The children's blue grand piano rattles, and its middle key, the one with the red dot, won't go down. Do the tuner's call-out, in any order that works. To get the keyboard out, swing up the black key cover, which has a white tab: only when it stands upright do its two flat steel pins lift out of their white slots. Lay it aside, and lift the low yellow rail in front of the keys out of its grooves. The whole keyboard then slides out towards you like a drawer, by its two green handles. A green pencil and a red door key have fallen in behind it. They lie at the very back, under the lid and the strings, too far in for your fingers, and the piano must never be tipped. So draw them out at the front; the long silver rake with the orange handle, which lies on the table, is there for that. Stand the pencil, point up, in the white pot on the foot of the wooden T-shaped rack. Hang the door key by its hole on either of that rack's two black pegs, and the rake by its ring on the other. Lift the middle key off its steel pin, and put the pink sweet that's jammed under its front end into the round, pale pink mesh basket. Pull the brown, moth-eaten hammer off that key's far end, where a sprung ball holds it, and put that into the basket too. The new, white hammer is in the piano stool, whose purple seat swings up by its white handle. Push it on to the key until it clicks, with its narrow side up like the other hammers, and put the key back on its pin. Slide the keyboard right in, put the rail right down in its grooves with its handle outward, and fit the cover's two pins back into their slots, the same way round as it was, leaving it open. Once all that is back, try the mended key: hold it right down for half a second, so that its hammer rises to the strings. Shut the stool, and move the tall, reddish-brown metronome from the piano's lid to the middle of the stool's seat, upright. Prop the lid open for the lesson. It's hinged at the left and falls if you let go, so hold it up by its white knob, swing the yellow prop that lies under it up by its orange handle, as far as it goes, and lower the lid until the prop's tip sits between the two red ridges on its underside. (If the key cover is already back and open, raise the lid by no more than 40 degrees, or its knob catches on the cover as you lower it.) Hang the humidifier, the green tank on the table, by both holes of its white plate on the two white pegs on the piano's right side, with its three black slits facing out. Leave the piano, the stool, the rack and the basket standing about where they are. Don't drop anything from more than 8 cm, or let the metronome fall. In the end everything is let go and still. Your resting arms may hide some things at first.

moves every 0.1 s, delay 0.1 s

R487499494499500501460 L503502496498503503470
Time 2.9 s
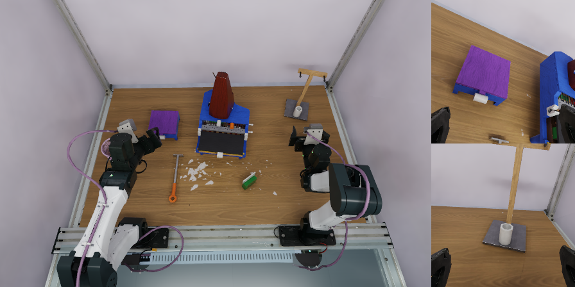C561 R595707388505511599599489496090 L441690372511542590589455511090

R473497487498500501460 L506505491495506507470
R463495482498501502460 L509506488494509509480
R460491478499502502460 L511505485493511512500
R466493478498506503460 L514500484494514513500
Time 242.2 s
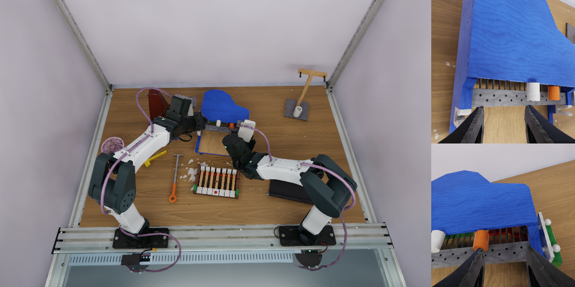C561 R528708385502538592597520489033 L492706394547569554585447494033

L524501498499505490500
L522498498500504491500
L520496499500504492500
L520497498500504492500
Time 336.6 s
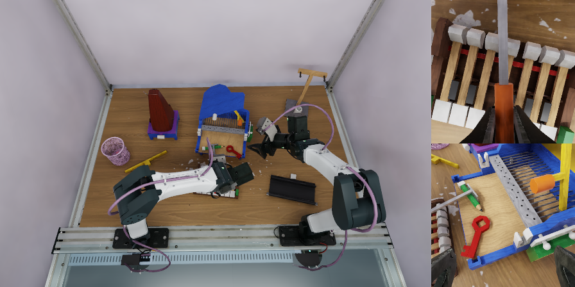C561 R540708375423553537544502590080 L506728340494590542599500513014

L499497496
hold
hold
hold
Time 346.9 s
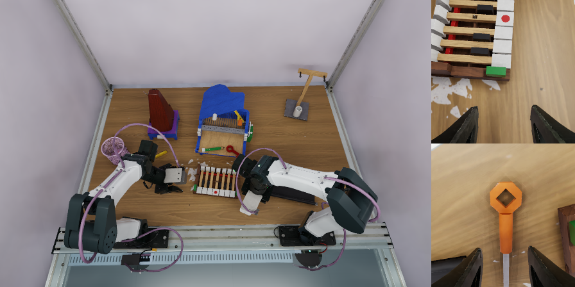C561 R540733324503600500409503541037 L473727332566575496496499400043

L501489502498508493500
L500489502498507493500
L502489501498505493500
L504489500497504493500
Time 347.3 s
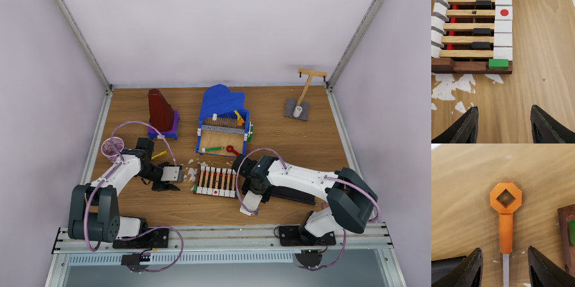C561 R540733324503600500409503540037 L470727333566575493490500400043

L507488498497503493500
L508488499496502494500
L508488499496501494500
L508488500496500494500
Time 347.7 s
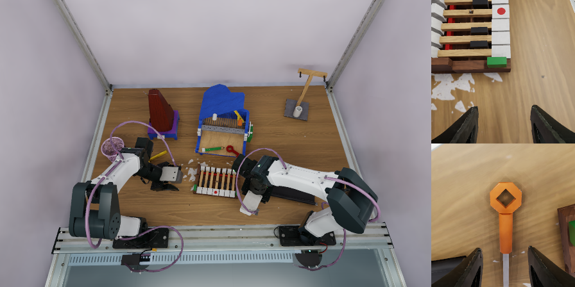C561 R540733324503600500409503540037 L470727333566574492487500401043

L507490500497500495500
L505494498497500496500
L503497498498500498500
L502499498
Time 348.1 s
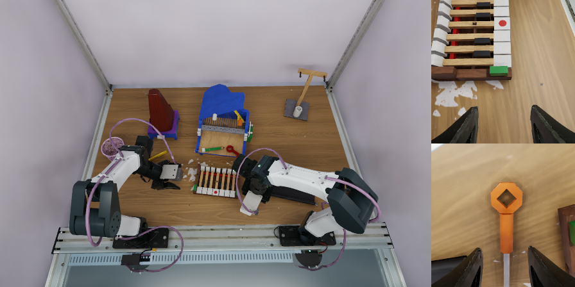C561 R541733324503600500409503540037 L471725333570571490488498401043

hold
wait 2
R499508500
R498515499
R498520499
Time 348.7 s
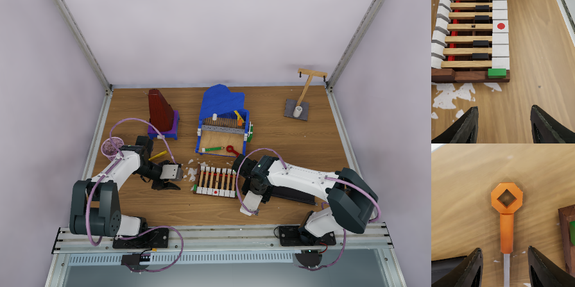C561 R541733324504600500409503540037 L472724333570570489488498401043

R496519500
R495518503
R495517503
R496516503
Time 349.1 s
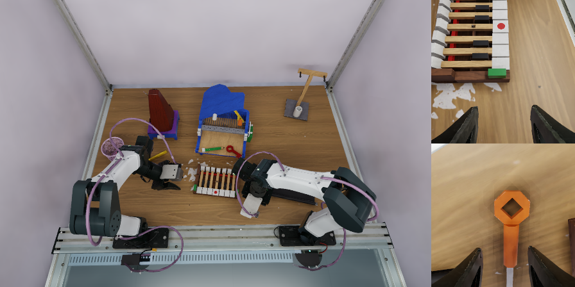C561 R541737323504600499408504539037 L472724333570570489488498401043

R497516503
R496516503
R497515503
R497512502
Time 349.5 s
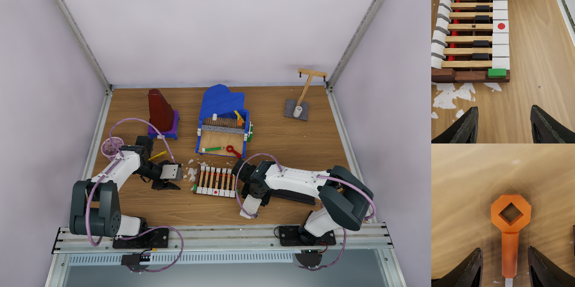C561 R541741323504600500408503539037 L472724333570570490488498401043

R497509502
R497507502
R498507502
R499507501
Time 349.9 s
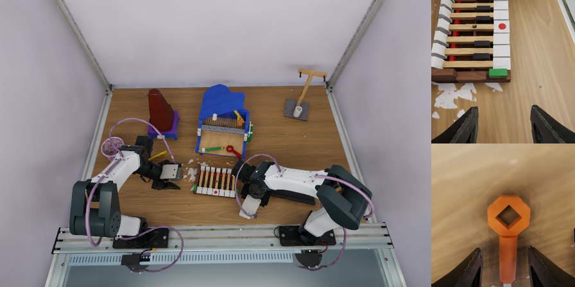C561 R540742323503600500408503539037 L472724333570570490488498401043

R499507501
R500506501
R499504501
hold
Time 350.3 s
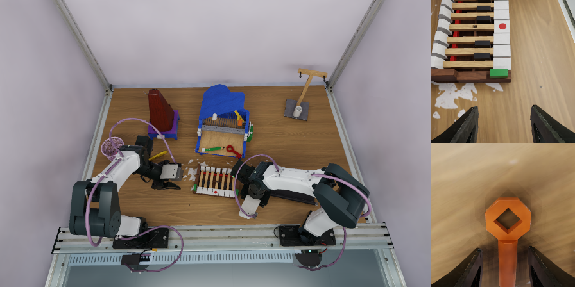C561 R540743323504600499408504540037 L472724334570570490488498401043

hold
hold
hold
hold
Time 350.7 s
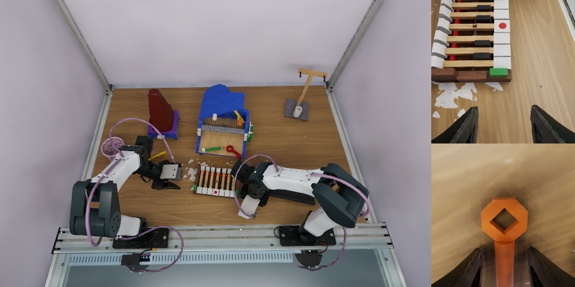C561 R540743323503600500409503540037 L472724334570571490488498401043

R501500499501500500464
R501500499501500500464
R501499499501500500480
R500499499500500500488
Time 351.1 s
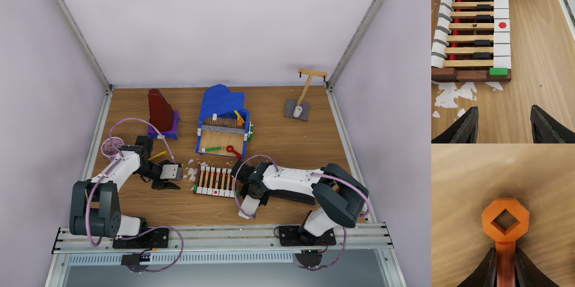C561 R540744323503600500409503541013 L472724334570571490488498401043

R500499499500500500488
R500499499500500500488
hold
hold
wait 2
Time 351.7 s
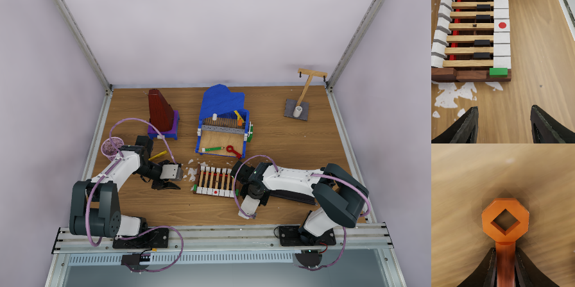C561 R540744323504600500409503541013 L472724333570571490488498401043

R501484500
R501469500
R502457505501503503490
R501449513503506507490
R505456522505511511490
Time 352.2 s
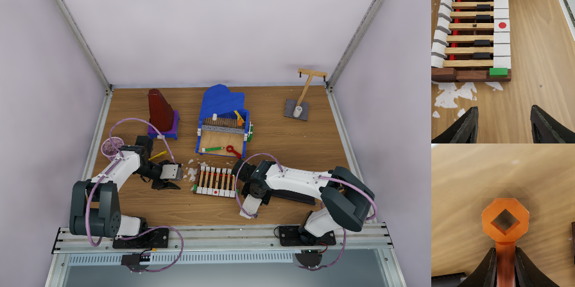C561 R540737323503600501409502541013 L472724333570571490488498401043

R511466527504516514490
R512474529504518516490
R510476530505517518490
R507478529506516520490
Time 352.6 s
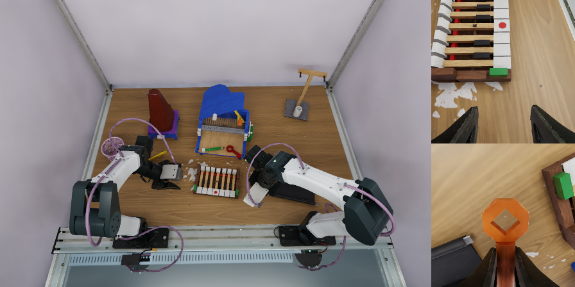C561 R545727331492599507418489556013 L472724333570571490488498401043

R506480530506516520490
R504479532507516522490
R503478535508516522490
R503478536509517523490
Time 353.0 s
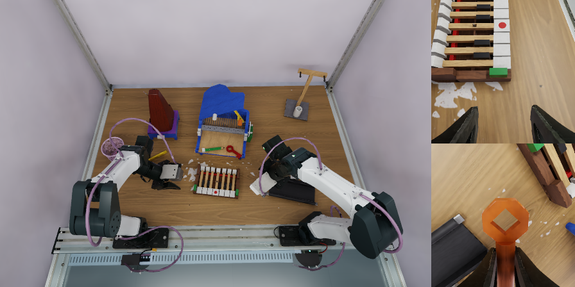C561 R550722339478597515433474570013 L472724333570571490488498401043

R502477537510517523490
R502476538510517523490
R502475539511517523490
R503474540512518524490
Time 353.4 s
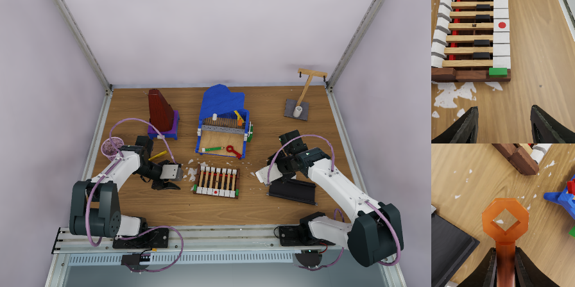C561 R554718347466591526454460579013 L472724333570571490488498401043

R504473541512518524490
R504472542513518524490
R504470543513518524490
R505470543514518523490
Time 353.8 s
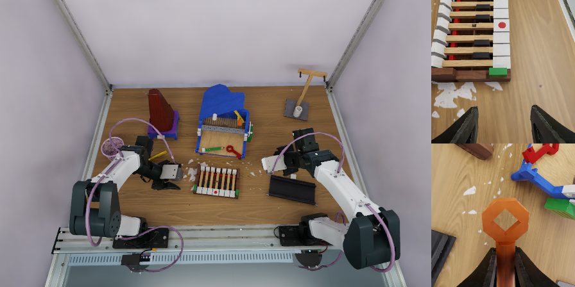C561 R557715356458582539479449583013 L472724333570571490488498401043

R507469543514518523490
R508468544515519523490
R509467545515519523490
R509467545515519523490
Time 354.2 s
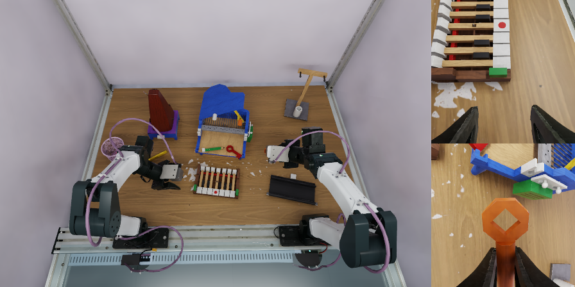C561 R561712365454571553505442581013 L472724333570571490488498401043

R511466546515519523490
R512468546515519523490
R514468546515520522490
R514467545516520522490
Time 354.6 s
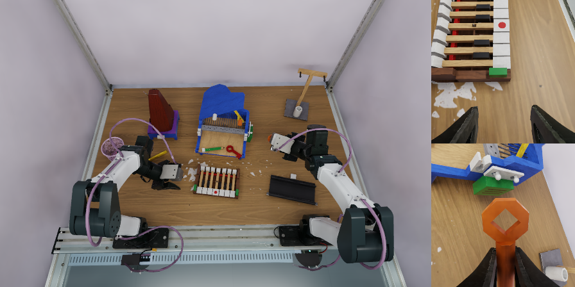C561 R564708375454558567532440574013 L472724333570571490488498401043

R516465546516521521490
R520465546517522521490
R522465546517523520490
R524466545517524520490
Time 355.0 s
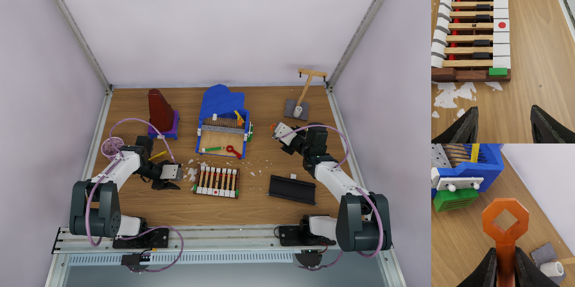C561 R566705384458546578555445562013 L472724333570571490488498401043

R525465544517524520490
R526464544517525520490
R525463543518525520490
R524461543518525520490
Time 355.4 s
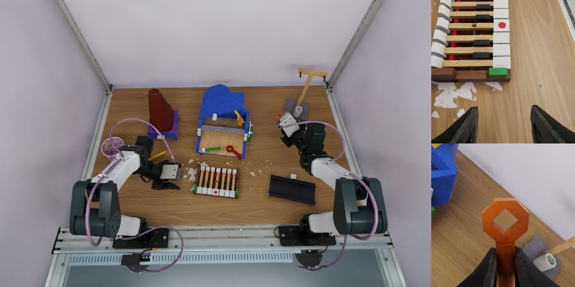C561 R572704394469537588576453546013 L472724333570571490488498401043

R523457544520524519490
R523452545521524519490
R525449545522525519490
R524451543522525520490
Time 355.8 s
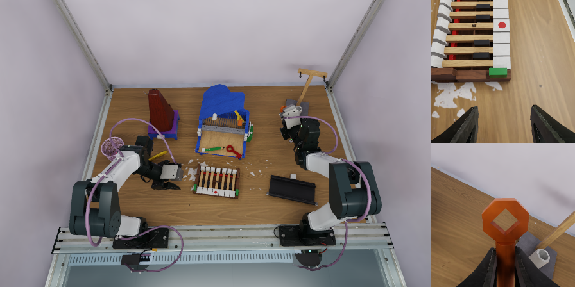C561 R576704403484529594590465526013 L472724333570571490488498401043

R525453542521525520490
R520458532519519515490
R520460528518518514490
R519462525517517513490
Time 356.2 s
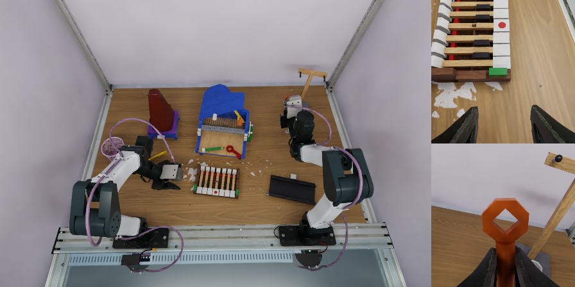C561 R581700413500521598597477505013 L472724333570571490488498401043

R517463526517517512490
R514466522515513509490
R513468518514512508490
R513468516514510508490
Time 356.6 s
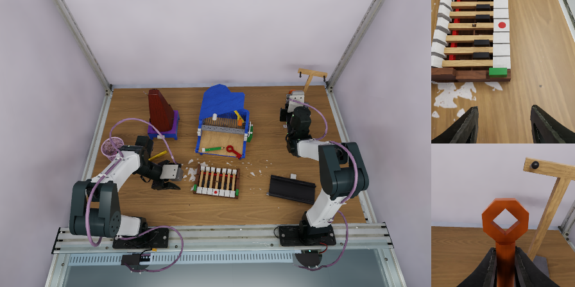C561 R583698417510517598599486492013 L472724333570571490488498401043

R512468518514510507490
R510470518513509507490
R509471517513509507490
R509471516513509507490
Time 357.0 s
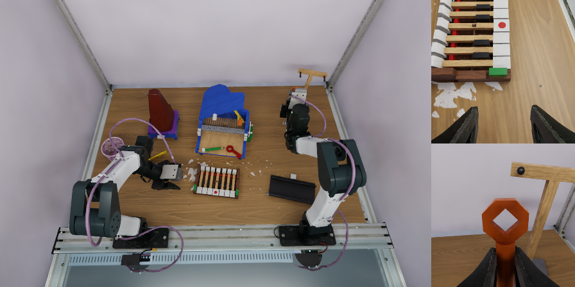C561 R586697420517515598598491485013 L472724333570571490488498401043

R509472514512508506490
R508474512511507504490
R506475509510505503490
R505476508510504502490
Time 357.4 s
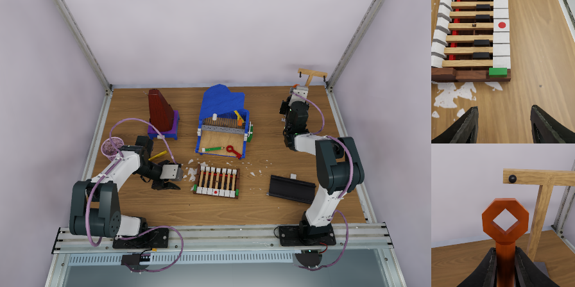C561 R587696422521513597598496479013 L472724333570571490488498401043

R504477508509503501490
R504478508509503501490
R503479507509502501490
R502483504507501500490
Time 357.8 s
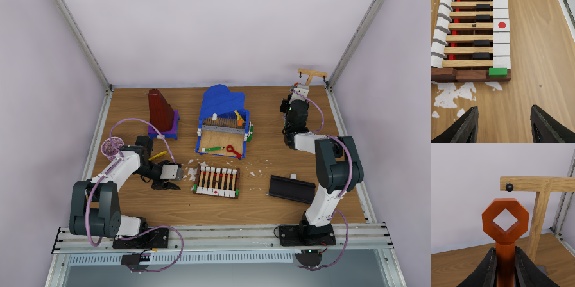C561 R587693424523510597597497477013 L472724333570571490488498401043

R502490501504500500490
R501495501
hold
hold
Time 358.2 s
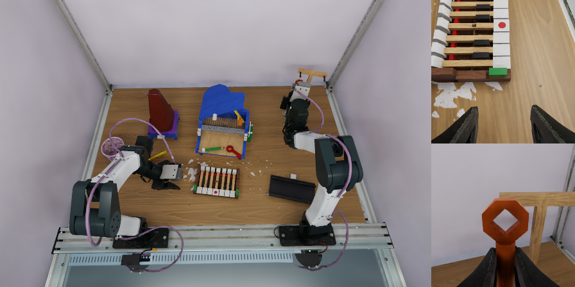C561 R587690424524505597597499476013 L472724333570571490488498401043

hold
R501502500
R501502500
R501502500
R500502500
hold
R499502500
hold
R503503505
R505504510
R506504513500500500490
R506505513
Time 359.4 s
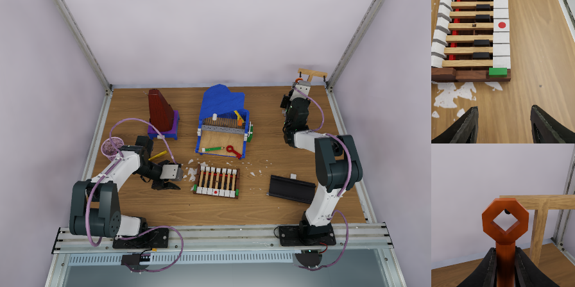C561 R588689426524504597597500476013 L472724333570571490488498401043

R504505510
R502503509
R501502509
R502503509
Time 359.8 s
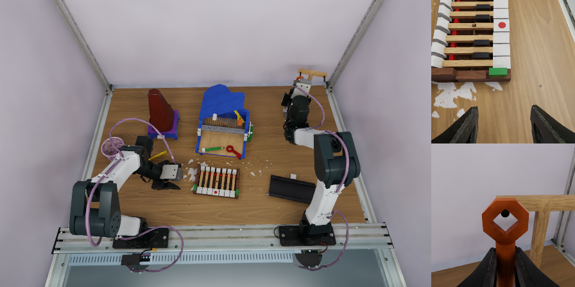C561 R589690429524504597597500476013 L472724333570571490488498401043

R502504509
R502504506
R501504504
R500503502
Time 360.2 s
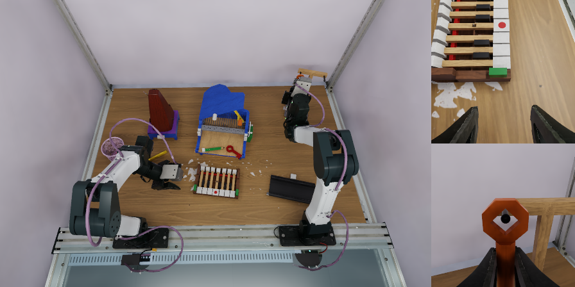C561 R590691431524504597597500476013 L472724333570571490488498401043

R499503501
R500504501
R500504501
R500503501
R500502501
hold
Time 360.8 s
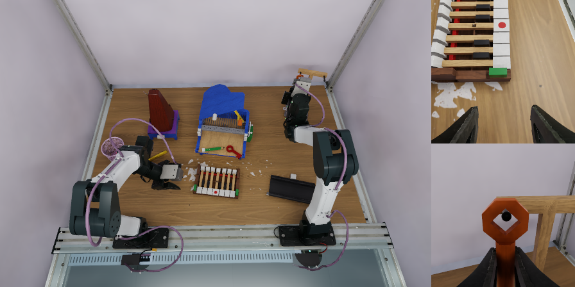C561 R590691432523505597597500477013 L472724333570571490488498401043

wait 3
R501501501
R502501503
R502501504
R502501505
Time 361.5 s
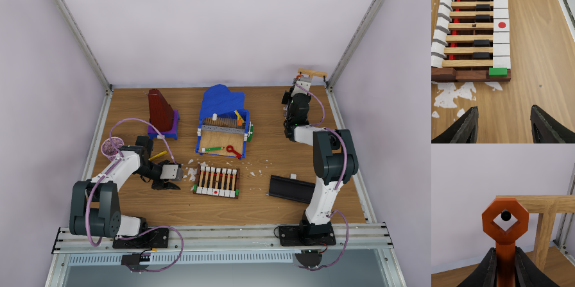C561 R590692432524505597597499476013 L472724333570571490488498401043

R502501504
R501501504
R501500504
R501500505
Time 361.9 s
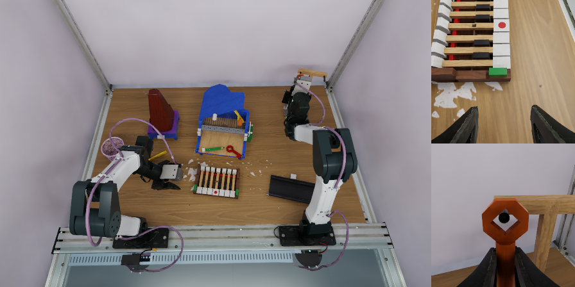C561 R591692434524505597597499476013 L472724333570571490488498401043

R501500507
R502501508
R502502508
R502503508
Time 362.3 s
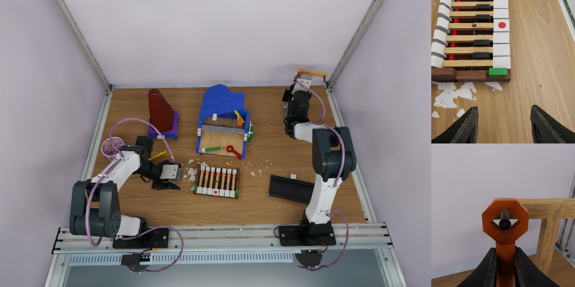C561 R591692436524505597597500476013 L472724333570571490488498401043

R502503508
R502502508
R501501506
R501501503
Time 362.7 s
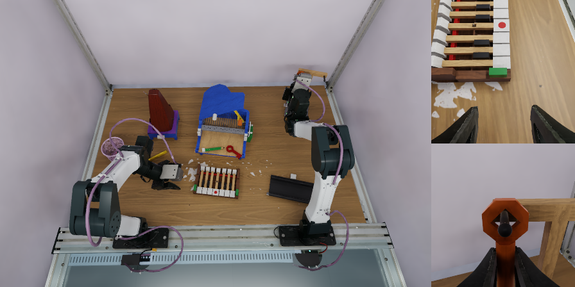C561 R592693438524505597597500476013 L472724333570571490488498401043

hold
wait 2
R500502500501501500490
R500504500
R500504500
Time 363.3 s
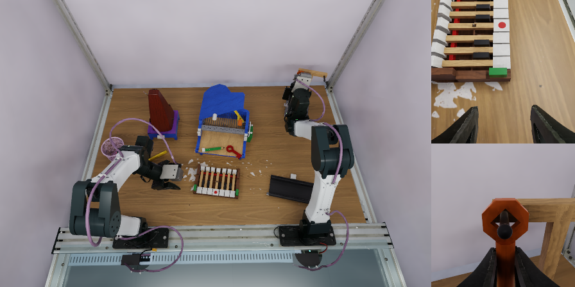C561 R592694439524505597597499476013 L472724333570571490488498401043

hold
R500499499501501500522
R500499499501501500522
R500499499501501500520
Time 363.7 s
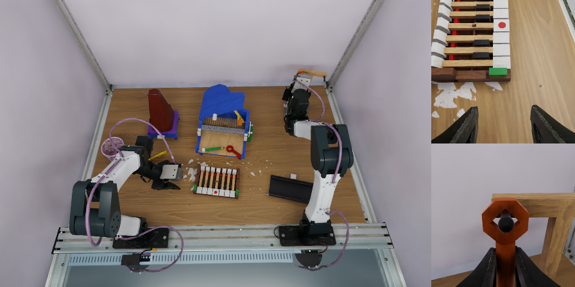C561 R592694439523506597597499477014 L472724333570571490488498401043

R501499499
R502499499
R502499499
R502500499
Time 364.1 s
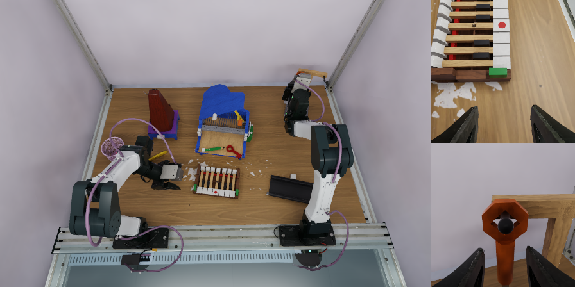C561 R592694439524505597597500476034 L472724333570571490488498401043

hold
hold
hold
hold
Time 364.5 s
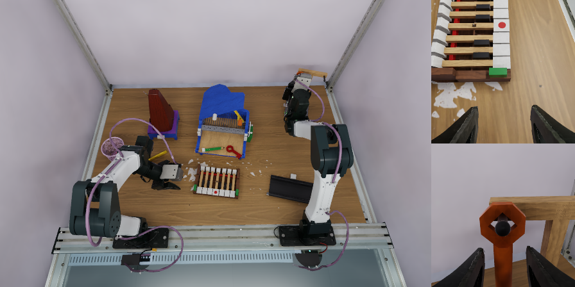C561 R593694439524504597597500476034 L472724333570571490488498401043

hold
hold
hold
hold
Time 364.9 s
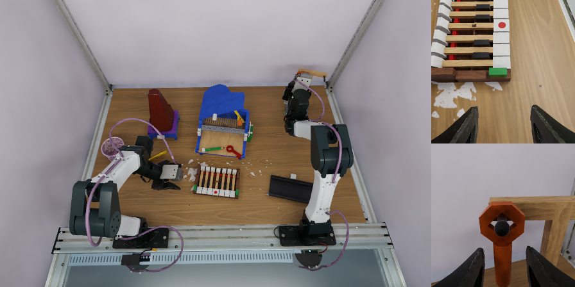C561 R593694439524504597597500475034 L472724333570571490488498401043

hold
hold
hold
hold
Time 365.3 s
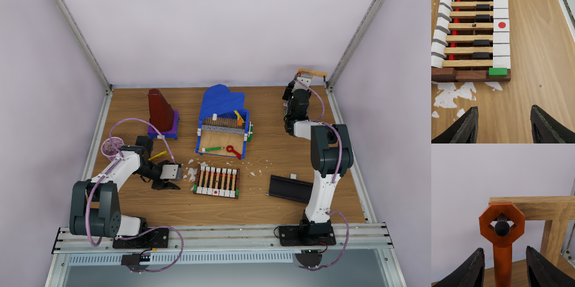C561 R593694439524504597597500475034 L472724333570571490488498401043

hold
hold
hold
hold
